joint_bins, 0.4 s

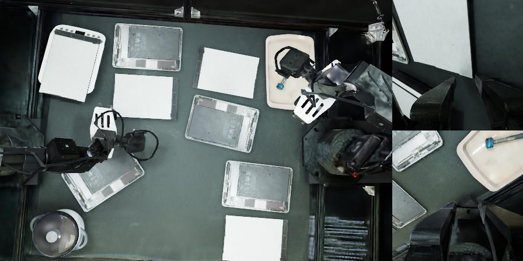R joints -41 -29 42 1 76 0, 125 -319 164, 0 -1 -100, 76 -65 0, 26. L joints -4 10 46 50 46 -36, 107 190 21, 55 -5 -83, -83 12 -55, 24. Camera 6 -12 840, 7 -6 -100, 0 -100 6

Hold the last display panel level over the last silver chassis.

128 128 128 128 128 128 113 142 113 123 80 126 184 109
